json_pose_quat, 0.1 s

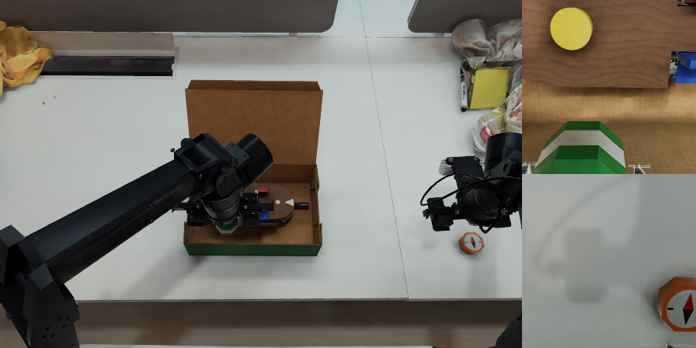R 294 -373 100, 11 1 -99, 8 -100 0, 67. L 279 54 118, 10 0 -100, 0 -100 0, 40. Camera -2 -2 848, 46 -1 -89, 1 -100 1
{"right": {"position": [0.294, -0.373, 0.100], "rotation": [0.001, -0.998, -0.039, -0.053], "gripper": 0.067}, "left": {"position": [0.279, 0.054, 0.118], "rotation": [0.002, 0.999, -0.001, 0.048], "gripper": 0.040}}

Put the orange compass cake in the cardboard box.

{"right": {"position": [0.283, -0.403, 0.089], "rotation": [-0.004, -1.000, 0.018, -0.022], "gripper": 0.066}, "left": {"gripper": 0.025}}
